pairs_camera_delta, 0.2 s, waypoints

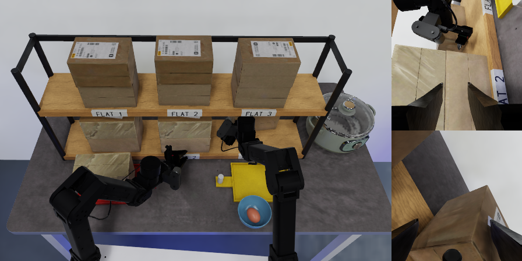R 154 -50 1287, -17 -50 85, 48 -79 -37, 89. L -41 90 1130, 65 -44 62, -1 81 58, 30. Camera 1084, 2 -61 -79

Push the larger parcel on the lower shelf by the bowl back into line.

R: position x=+0 y=+31 z=+8 rotation rx=-4.5 ry=+0.5 rz=-0.7 grip=-1 | L: position x=+0 y=+0 z=+0 rotation rx=-0.1 ry=-0.3 rz=+0.2 grip=+1
